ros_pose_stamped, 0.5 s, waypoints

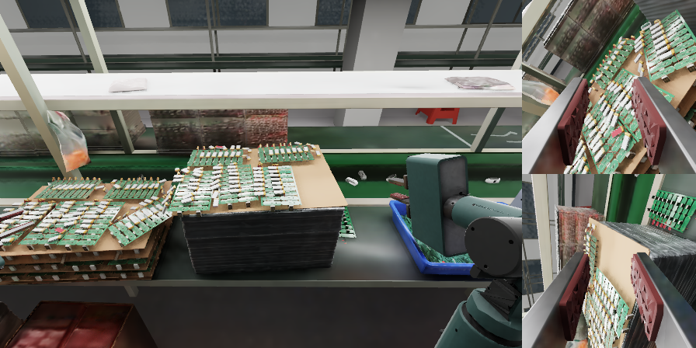R 564 -275 400, 90 8 -43, -42 -17 -89, 23. L 540 518 343, 91 -26 -33, -42 -58 -69, 24. Base. Camera 157 1 715, 83 1 -56, 0 -100 -1
right_pose: {position: {x: 0.5643, y: -0.2753, z: 0.3995}, orientation: {x: -0.660, y: 0.531, z: -0.384, w: 0.368}}
right_gripper: {position: 0.0234}
left_pose: {position: {x: 0.5399, y: 0.5177, z: 0.3433}, orientation: {x: -0.694, y: 0.429, z: -0.558, w: 0.154}}
left_gripper: {position: 0.0244}
base: {forward: 0.0000, left: 0.0000, turn_left: 0.000}

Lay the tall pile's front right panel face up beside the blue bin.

right_pose: {position: {x: 0.6002, y: -0.2202, z: 0.4205}, orientation: {x: -0.567, y: 0.574, z: -0.450, w: 0.384}}
right_gripper: {position: 0.0233}
left_pose: {position: {x: 0.5398, y: 0.5177, z: 0.3435}, orientation: {x: -0.693, y: 0.429, z: -0.558, w: 0.155}}
left_gripper: {position: 0.0241}
base: {forward: 0.0006, left: -0.0004, turn_left: 0.000}
